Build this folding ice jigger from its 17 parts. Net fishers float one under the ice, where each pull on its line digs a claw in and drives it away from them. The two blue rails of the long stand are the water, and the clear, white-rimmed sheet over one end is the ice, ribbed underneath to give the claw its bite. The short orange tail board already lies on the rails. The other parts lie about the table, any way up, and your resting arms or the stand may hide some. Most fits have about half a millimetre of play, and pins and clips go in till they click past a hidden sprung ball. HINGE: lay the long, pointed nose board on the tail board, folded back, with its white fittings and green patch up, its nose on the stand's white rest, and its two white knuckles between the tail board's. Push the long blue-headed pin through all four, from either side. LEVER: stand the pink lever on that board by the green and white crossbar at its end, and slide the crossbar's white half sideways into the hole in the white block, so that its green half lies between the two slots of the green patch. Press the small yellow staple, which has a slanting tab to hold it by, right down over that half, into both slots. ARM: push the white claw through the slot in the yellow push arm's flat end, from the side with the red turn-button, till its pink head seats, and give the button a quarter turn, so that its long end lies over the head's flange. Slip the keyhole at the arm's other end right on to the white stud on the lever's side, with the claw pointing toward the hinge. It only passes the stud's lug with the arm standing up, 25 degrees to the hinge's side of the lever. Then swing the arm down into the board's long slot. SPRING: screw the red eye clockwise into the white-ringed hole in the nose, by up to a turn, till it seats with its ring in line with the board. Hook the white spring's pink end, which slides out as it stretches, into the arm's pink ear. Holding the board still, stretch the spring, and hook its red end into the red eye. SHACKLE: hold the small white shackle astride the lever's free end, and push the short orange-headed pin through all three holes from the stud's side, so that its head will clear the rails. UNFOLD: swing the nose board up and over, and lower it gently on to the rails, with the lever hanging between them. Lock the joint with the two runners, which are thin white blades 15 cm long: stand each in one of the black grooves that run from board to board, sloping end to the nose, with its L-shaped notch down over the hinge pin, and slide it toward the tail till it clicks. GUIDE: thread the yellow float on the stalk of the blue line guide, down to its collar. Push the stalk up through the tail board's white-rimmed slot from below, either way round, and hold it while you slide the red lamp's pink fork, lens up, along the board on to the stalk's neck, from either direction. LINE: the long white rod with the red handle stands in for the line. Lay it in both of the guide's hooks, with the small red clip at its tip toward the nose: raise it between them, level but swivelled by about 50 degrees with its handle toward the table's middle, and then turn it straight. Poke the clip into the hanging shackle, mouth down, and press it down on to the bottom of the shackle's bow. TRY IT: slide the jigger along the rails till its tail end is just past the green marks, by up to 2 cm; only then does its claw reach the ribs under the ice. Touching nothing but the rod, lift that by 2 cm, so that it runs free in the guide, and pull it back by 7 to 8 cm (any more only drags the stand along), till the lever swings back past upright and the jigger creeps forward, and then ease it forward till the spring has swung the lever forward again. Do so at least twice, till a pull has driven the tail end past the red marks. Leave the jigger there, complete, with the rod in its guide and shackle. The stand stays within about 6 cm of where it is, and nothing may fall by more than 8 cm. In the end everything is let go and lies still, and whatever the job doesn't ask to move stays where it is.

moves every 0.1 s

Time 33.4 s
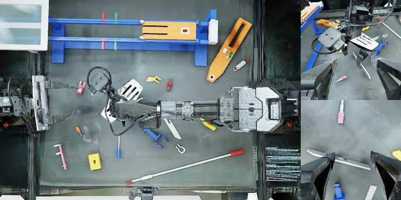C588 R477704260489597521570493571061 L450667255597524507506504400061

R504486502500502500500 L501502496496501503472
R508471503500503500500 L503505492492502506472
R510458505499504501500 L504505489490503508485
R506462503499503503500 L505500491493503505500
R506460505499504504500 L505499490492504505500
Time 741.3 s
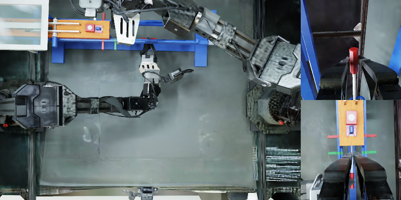C588 R475661308451587502504500600000 L502690308507517598505598483013

L519503498
L517504499
L518503498
L516502497
L516502496
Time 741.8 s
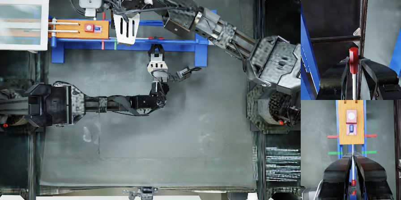C588 R475661308451587502504500600000 L507691309505517598504598483013

L517501494
L517501495
L516501494
L513501494
L513501494
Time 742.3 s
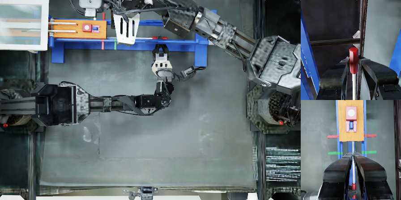C588 R475661308451587502504500600000 L510691310504517599504598483013

L515500493
L517500493
L514499493
L512499492501503500490
L510500492501503499490
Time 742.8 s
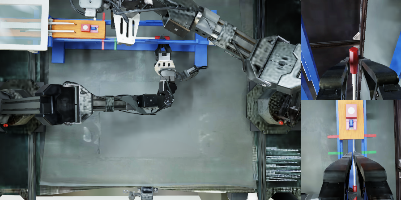C588 R475661308451587502504500600000 L512691310503517599504599483013

L510499491501503500490
L510499491500503500490
L510498491500504499490
L510499492500504500490
L510499491501504500490
L510499491500504499490
L509499492500503500490
L510499491501503500490
L510500491500504500490
L510499491501504499490
L510499491501504500490
L509499492500503500490
L510499491501504500490
L510499491501504500490
L509499491500504500490
L510499492501504500490
L509498491501504500490
L502499490501504500490
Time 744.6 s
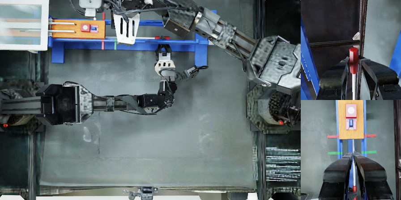C588 R475661308451587502504500600000 L512692310503517599504599483013

L494500489500504500490
L485497490500503499490
L480493493500502498490
L479494496
L481495497
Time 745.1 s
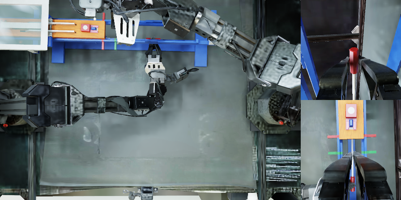C588 R475661308451587502504500600000 L503692309504517598504598483013

L485496498501502499490
L492497497
L494497498
L494498498
L493497498
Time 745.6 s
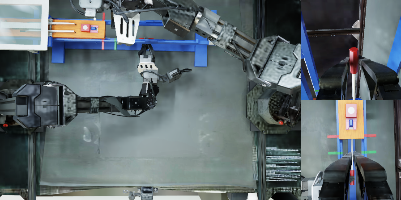C588 R475661308451587502504500600000 L498692309505516598505598483013

L494497499
L494497499
L494498498
L495498499
L497499499
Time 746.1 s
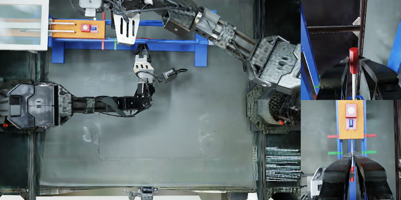C588 R475661308451587502504500600000 L495691309506516598505598483013

hold
L501498498
L501499499
hold
L501498499
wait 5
L507500498
L513501498
L518501498500500501490
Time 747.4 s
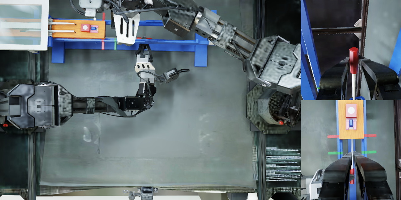C588 R475661308451587502504500600000 L498690309506516598505598483013

L519505497
L522505496
L522504496
L517503496
L516503495
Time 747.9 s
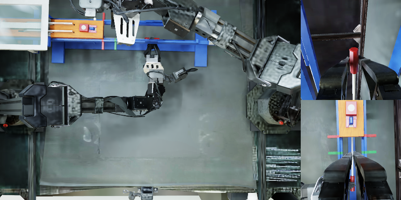C588 R475661308451587502504500600000 L504690309505516599505598483013

L516502495
L517502494
L516502494
L515502494
L515502494
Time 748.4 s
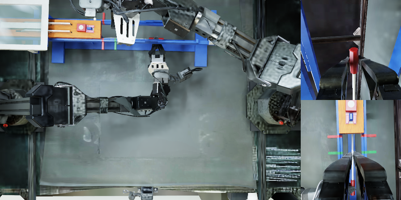C588 R475661308451587502504500600000 L507691309504516599504599483013

L516501494
L515502494
L512501494
L510500494
L509500494
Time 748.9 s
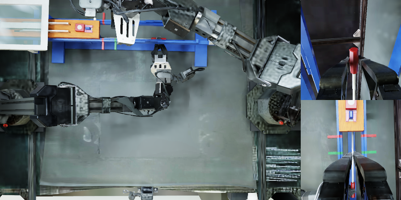C588 R475661308451587502504500600000 L509691309503516599504599484013

L509500494
L509501494
L509501494
L508501494
L509501494
L505501494
L501500494
L497501495
L495498495
L486496498
L478496500
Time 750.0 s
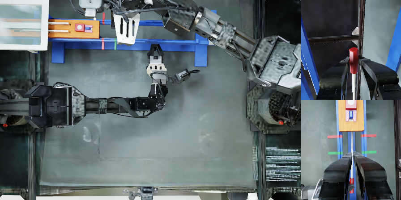C588 R475661308451587502504500600000 L505692308505517598503599483013

L484496500
L485497500
L484498501
L483498501500501498490
L489499501
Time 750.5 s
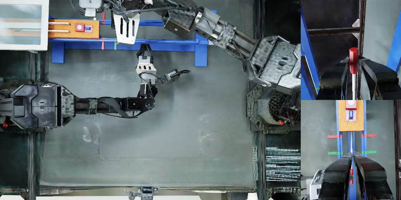C588 R475661308451587502504500600000 L497691308506517598504599483013

L492499501
L491499502
L491499502
L492499503
L492500503500500498490
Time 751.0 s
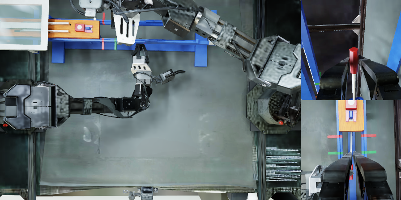C588 R475661308451587502504500600000 L493691308507517598504598483013

L491500503
L492500502
L495500502
L497501502
L498501502
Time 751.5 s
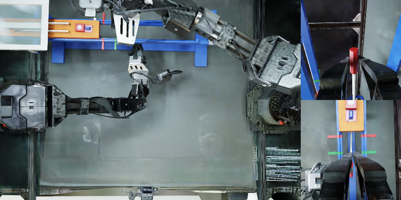C588 R475661308451587502504500600000 L492691308508516598505598483013

L499500502
L499501503
L499501502
L499501502
L499500502
hold
L499501502
L499500502
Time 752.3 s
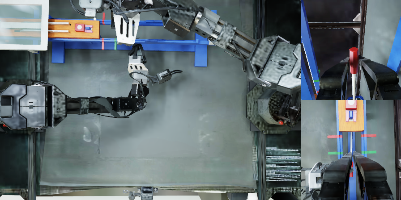C588 R475661308451587502504500600000 L491691308507516598506598483013

hold
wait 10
L497503500
L494504500
L492505501
L492504500
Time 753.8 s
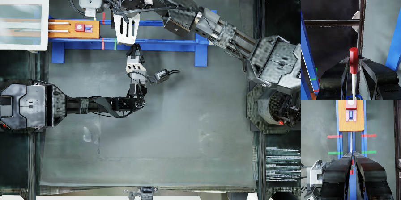C588 R475661308451587502504500600000 L489692308507516598505598483013

L494505500500500501490
L495506501
L497506500
L496507501500500502490
L495509500
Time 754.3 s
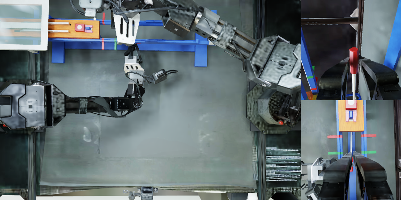C588 R475661308451587502504500600000 L488694309507517598505598483013

L495509500
L497508500
L498507500
L499506500
L499507500
L499506500
L499507500
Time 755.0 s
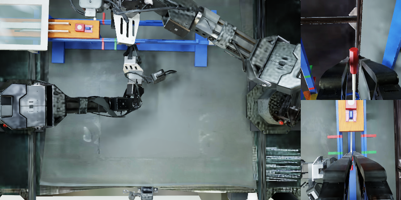C588 R475661308451587502504500600000 L487695309507517598504598483013

L499504500
L499503500
hold
hold
hold
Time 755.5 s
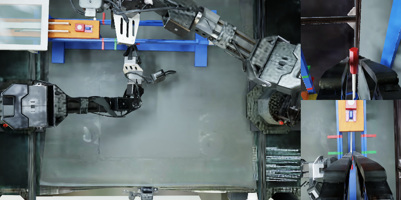C588 R475661308451587502504500600000 L487696308507517598504598483013

hold
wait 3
L500500500500500501520
L500499500500500501520
L500500500500500501515
hold
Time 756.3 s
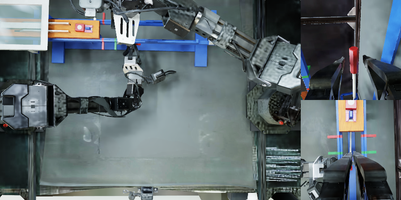C588 R475661308451587502504500600000 L487696308507517598503598483031

hold
hold
hold
hold
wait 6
R509496500500500500540 L499498490
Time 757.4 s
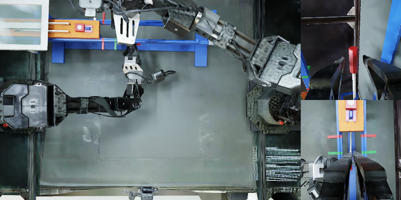C588 R475661308451587502504500600005 L486696308506517598503598483031

R518491500500500500540 L499496480
R523486500500500500539 L500494471
R525484501500501501520 L501493466
R526485501500501501507 L495489465501494499518
R526486500 L489488467500485499518
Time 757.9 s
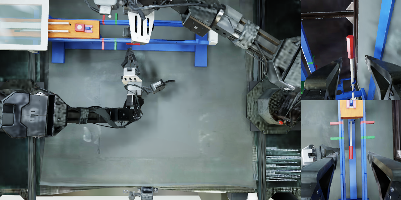C588 R485655307451587502504500600050 L484695298500517599503599483044

R524489500 L488488468500481498510
R521491501 L489492472500482499500
R517494501 L491494475500486499500
R510498501 L496496484500492499500
R509499500 L497497486500494499500
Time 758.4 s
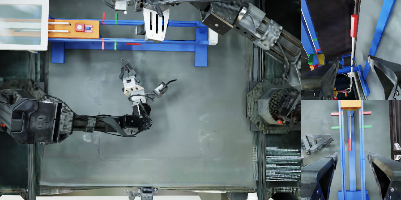C588 R492650307450587503505500600050 L480692289477517596508599485050

R509499500 L497497487500494499500
R509499501 L498496486500494499500
R508499501 L498497486500495500500
R508500501 L498497486500495500500
R507501500 L499497487500495500500
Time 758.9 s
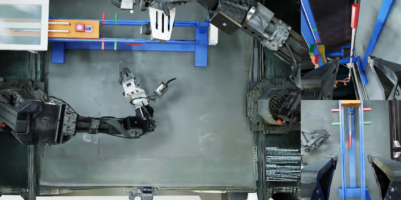C588 R495649307450586503505500600050 L477691286467517593509598485050

R507501502 L499497488500495499500
R505502501 L500497490
R503503501 L501497493
R502504501 L503498494
R501504501 L503498495
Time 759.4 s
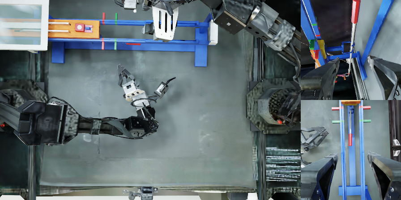C588 R496648307450587503505500600050 L477691284463517591510598486050

R501503501 L503499495
R501503501 L503498495
R501504501 L503499496
L501499498
hold
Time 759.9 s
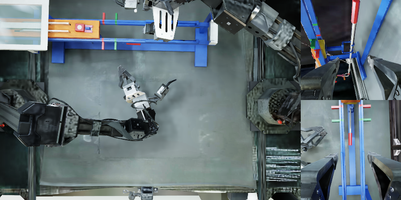C588 R497649307450587502505500600050 L477691283464517592510598485050

hold
hold
hold
hold
hold
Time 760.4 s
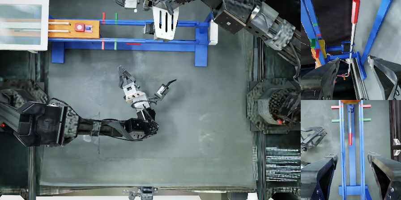C588 R497649307450587502505500600050 L477690283464517592510598486050

hold
hold
hold
hold
hold
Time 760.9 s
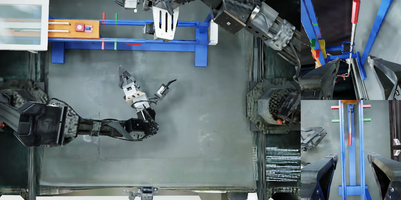C588 R497649307450587502505500600050 L477690283464517592510598486050

done
